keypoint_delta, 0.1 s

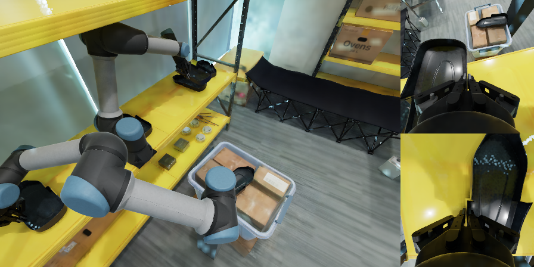R -749 804 282, 1 100 7, 50 -6 86, 6. L -83 649 1158, 42 87 -24, -71 15 -69, 4. Camera 848, 0 72 69, 100 0 0

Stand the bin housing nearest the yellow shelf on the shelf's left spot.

R501502502502499505496500495 L500500500503499503497500497
